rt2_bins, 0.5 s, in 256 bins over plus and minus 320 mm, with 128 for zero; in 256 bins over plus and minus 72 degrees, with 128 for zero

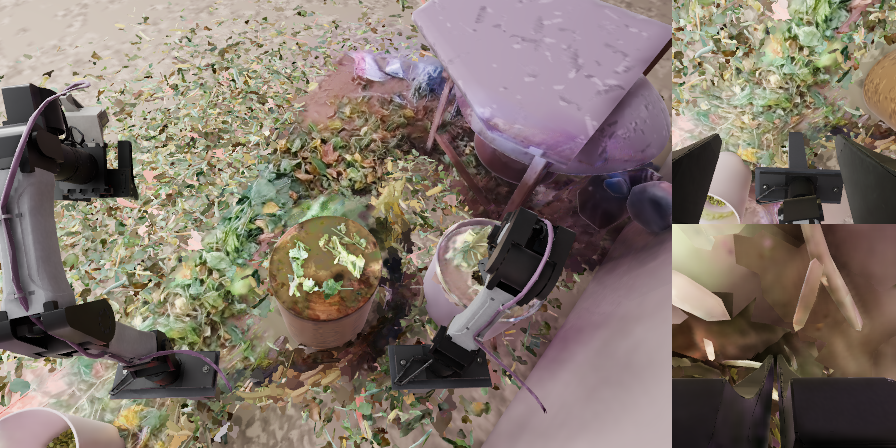R 206 -490 237, -9 -35 -93, -99 -9 12, 3. L 274 360 602, 50 2 -87, 2 -100 -1, 87. Camera -162 -48 1218, 50 -3 -86, -3 -100 2

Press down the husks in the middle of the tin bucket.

0 133 129 164 129 122 115 249 128 128 128 128 128 128 0
